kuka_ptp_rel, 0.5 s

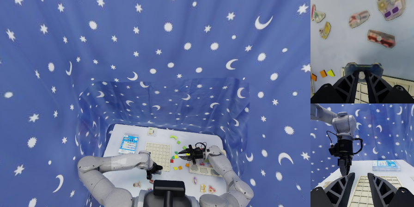R joints -57 -37 35 -70 64 -19 84, 357 -127 158, -13 99 -1, 99 12 -9, 26. L joints 18 -36 10 -126 30 -18 -55, 262 42 75, 0 -34 -94, 7 94 -34, 10. Camera -58 62 1242, 64 2 -77, 5 -100 2

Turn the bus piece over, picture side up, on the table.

R: PTP_REL {A1 2.04, A2 0.74, A3 -3.46, A4 0.08, A5 1.74, A6 -1.15, A7 -0.49}
R: GRIP(25.6)
L: PTP_REL {A1 -0.14, A2 -17.31, A3 5.13, A4 7.39, A5 -0.62, A6 7.46, A7 -16.96}
L: GRIP(3.4)
